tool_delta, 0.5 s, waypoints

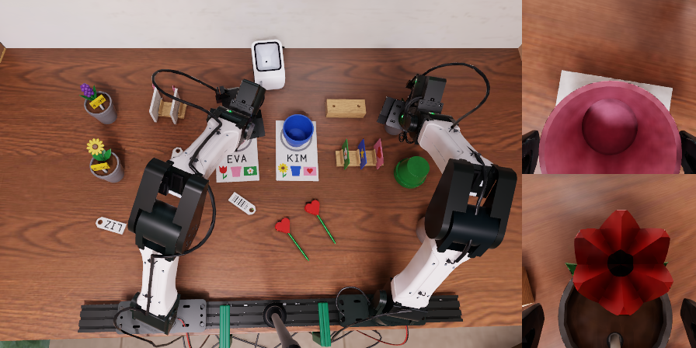R 405 849 467, 18 82 55, 95 1 -33, 91. L -46 863 432, -9 90 44, 98 0 20, 91. Camera 926, 3 94 33, 100 -3 0

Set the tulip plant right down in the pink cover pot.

R501500503500501500501 L500500500500500500501
